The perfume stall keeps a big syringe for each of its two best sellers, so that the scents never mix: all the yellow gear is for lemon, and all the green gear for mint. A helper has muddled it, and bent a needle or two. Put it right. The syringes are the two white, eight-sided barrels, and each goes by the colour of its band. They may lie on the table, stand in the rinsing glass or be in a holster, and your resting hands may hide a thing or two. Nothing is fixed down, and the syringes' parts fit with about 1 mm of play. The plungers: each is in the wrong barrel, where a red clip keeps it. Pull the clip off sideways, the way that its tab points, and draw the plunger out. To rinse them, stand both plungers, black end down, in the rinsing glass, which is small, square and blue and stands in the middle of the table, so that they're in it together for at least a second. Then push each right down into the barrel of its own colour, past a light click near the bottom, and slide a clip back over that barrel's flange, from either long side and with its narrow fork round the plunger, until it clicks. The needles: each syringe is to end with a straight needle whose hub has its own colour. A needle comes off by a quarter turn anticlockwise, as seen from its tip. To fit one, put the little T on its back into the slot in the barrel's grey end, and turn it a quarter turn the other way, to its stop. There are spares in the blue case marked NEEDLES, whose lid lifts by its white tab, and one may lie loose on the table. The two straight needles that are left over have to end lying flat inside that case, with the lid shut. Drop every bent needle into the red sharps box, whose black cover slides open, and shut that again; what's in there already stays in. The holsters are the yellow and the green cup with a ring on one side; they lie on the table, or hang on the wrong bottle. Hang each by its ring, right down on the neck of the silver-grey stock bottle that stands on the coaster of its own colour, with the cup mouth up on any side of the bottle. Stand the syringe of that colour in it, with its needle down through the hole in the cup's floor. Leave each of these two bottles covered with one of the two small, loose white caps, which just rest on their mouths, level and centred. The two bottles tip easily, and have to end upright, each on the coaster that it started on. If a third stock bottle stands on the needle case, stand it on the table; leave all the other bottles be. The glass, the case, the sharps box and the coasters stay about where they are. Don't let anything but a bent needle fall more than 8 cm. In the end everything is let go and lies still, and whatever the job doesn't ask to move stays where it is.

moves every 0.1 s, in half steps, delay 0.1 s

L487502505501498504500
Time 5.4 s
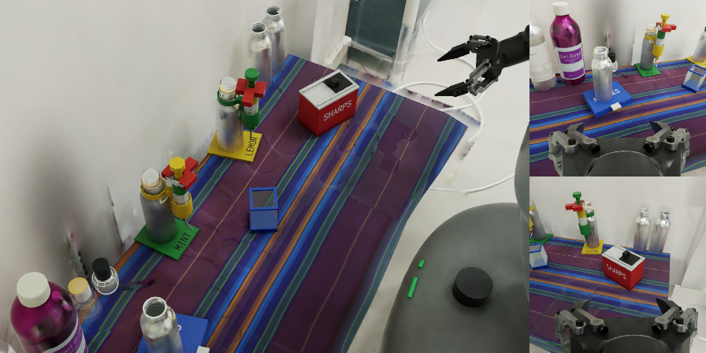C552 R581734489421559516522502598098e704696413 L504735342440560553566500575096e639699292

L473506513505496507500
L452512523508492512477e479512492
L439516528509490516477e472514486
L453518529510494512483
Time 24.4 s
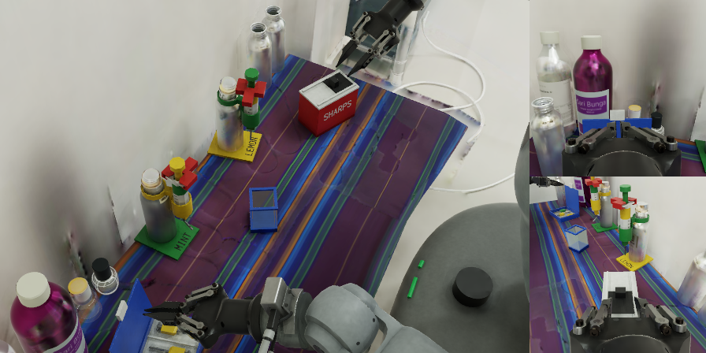C552 R539746507433557452441499581033e666692497 L456740371407531520521499598005e594722295

R475522474e486510499
R480518480e487506502
R487514485
R493508493498500498467
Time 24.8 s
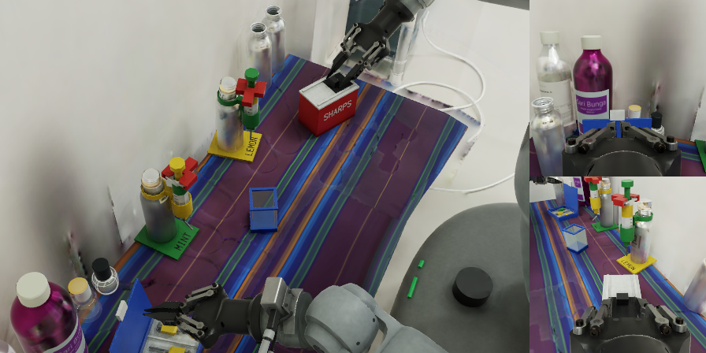C552 R535750503433557452441499581033e664694496 L456740371407531520521499598005e594722295

R497504495498500498467
R500502498500500500477
R500502498500500500483
R500502498500500500483
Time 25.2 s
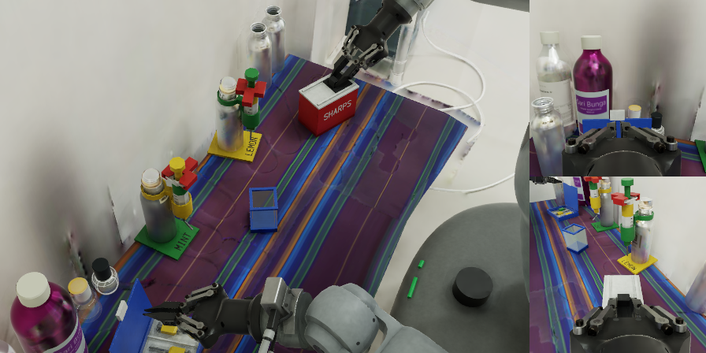C552 R534750502434557452441500581018e663695496 L456740371407531520521499598005e594722295

R500502500500500500483
R496502497
R491502494
R482502486
R475502481
R473502480
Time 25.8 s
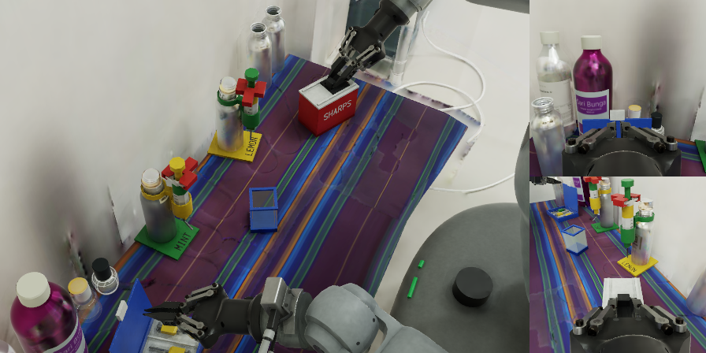C552 R532750501434557452441500581018e662696496 L456740371407531520521499598005e594722295

R477502481
R483502484
R486502487
R488502489
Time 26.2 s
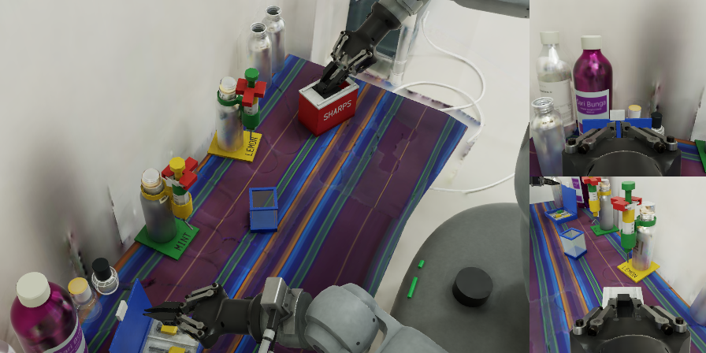C552 R528750498434557452441500581018e659697496 L456740371407531520521499598005e594722295

R487502491
R489502492
R489502492
R489502492
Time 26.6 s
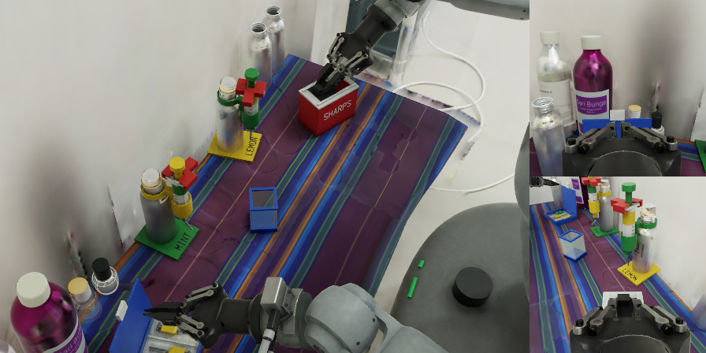C552 R526750497434557452441500581018e658698496 L456740371407531520521499598005e594722295

R493502493
R497502495
hold
hold
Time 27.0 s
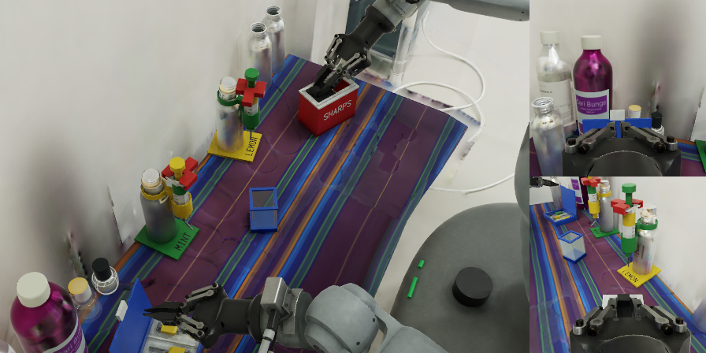C552 R525750496434557452441500581018e657699496 L456740371407531520521499598005e594722295

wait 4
R500500500500500500514 L503500515500502502500
R500500500500500500513 L509498528501506504500
R502498502500500500512 L516498552504510509500
R505496503 L521498566504514511500
R505494503 L521504559503512507500
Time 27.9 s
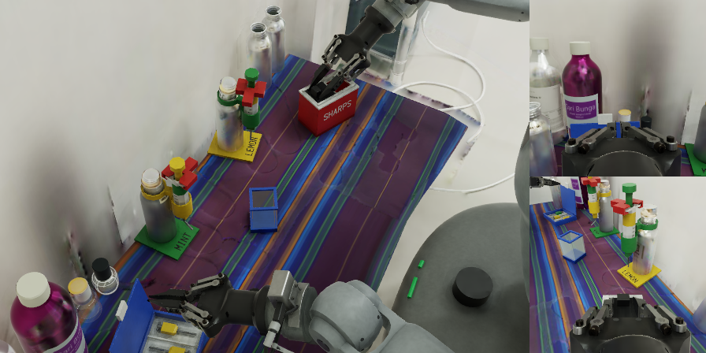C552 R525750496434557452441499581029e657699495 L458739378407526525526499597005e594722296

R513490509 L517502557504512509536
R516484513 L519498567506512511536
R517480516 L523504570504514511526
R517478516 L524502572504514511507
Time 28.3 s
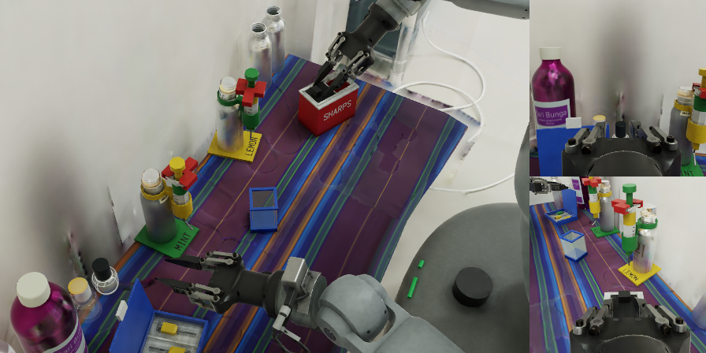C552 R528749497434557452441500581030e659697496 L462738390408518534534499594036e593723297

R517480516 L523502570504514511500
R517480518 L522502572504514511500
R510486512 L521502568504514511500
R505490507 L522502564504514509500
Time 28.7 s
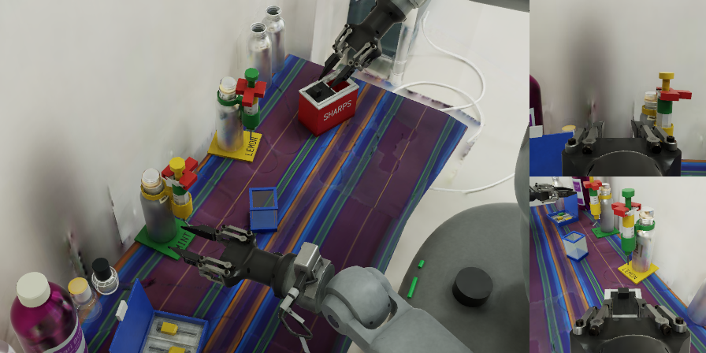C552 R531746499434557452441500581030e661695497 L466737404410509543543499590040e590724301

R502494500 L518502555502512509500
R502494500 L514502544503508507500
R500494502 L511504535501506504500
R500494502 L510502531501506504500e481502502
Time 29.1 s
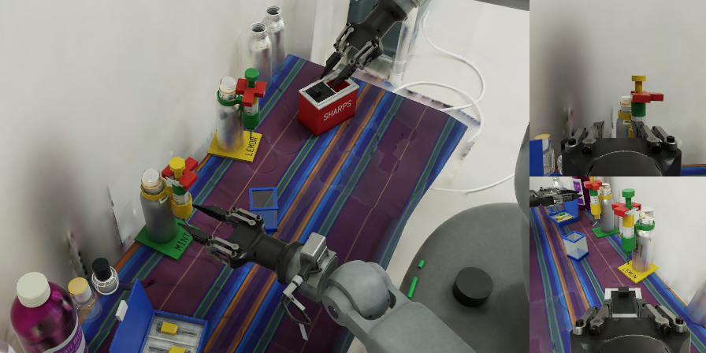C552 R531746499434557452441500581030e662695497 L470737414413503549549500587040e588726304

R500494502 L507500524501506504500e478500500
R500494502 L504502519
R500494502 L505504515500502502500
R500494502 L505502513502502502500
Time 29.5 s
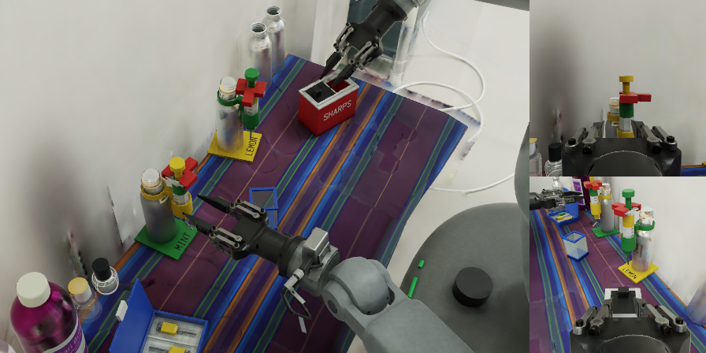C552 R531746499434557452441500581030e662695497 L471736419414500552552500586040e585726304

R500496502 L504502511502502502500e484498497
L503500513e480498496
L502502513500504502500
L502502511
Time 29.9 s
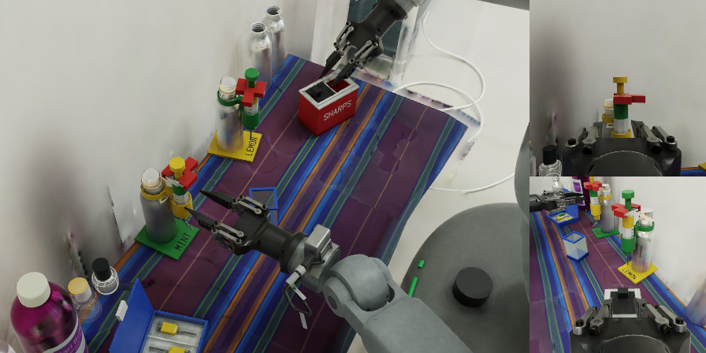C552 R531746500434557452441500581030e662695497 L472736421415498553553501585040e583726304

L500504502
hold
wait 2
L497502505
L492500509
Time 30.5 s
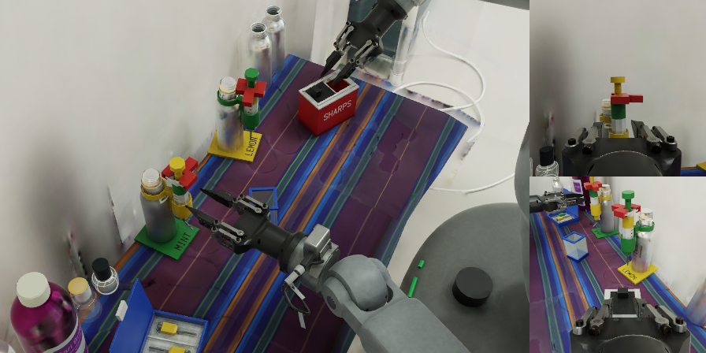C552 R531746500434557452441500581030e662695497 L472736422416498554554501584040e582726305

L481498514
L474500519500500498500
L469500520
L470500518
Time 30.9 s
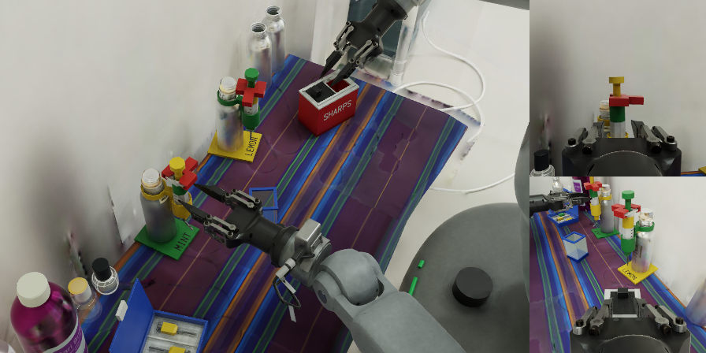C552 R531745500434557452441499581030e662695497 L468736425416499554554500584040e580727307

L475502513
L482502511e472500507
L489502506498500498460e480498500
L495500503498500500460
